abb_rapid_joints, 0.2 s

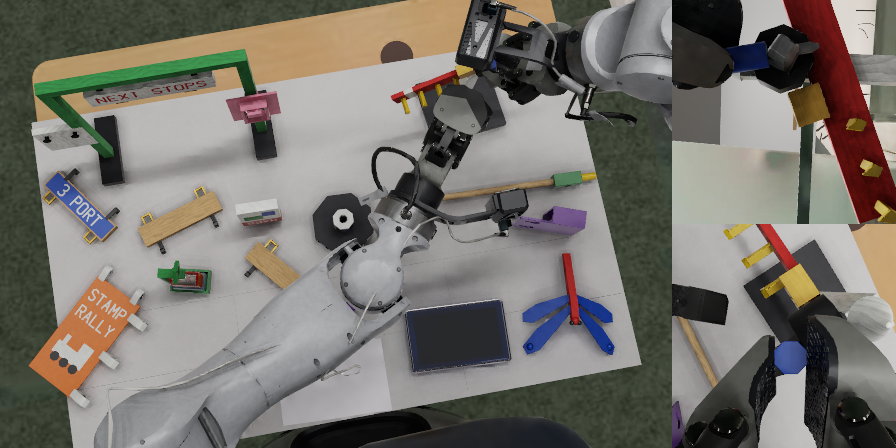R joints -13 -39 17 -79 -20 -37 51, 538 -218 238, 29 48 -83, 90 -44 6, 12. L joints 45 -93 -13 -55 142 23 -22, 509 -187 205, 78 -63 4, 0 -6 -100, 115. Camera 225 27 1186, 17 -3 -99, -17 -98 0
T_ROB_R: MoveAbsJ [-13.0,-38.5,17.3,-79.1,-20.2,-37.1,51.5], vmax, fine, tool0;
T_ROB_R: g_MoveTo 11.7;
T_ROB_L: MoveAbsJ [45.2,-93.1,-12.9,-55.3,142.5,22.9,-21.8], vmax, fine, tool0;
T_ROB_L: g_MoveTo 114.9;

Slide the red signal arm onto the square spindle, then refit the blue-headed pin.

T_ROB_R: MoveAbsJ [-13.3,-38.2,17.5,-79.2,-20.5,-37.3,50.5], vmax, fine, tool0;
T_ROB_R: g_MoveTo 29.8;
T_ROB_L: g_MoveTo 114.7;
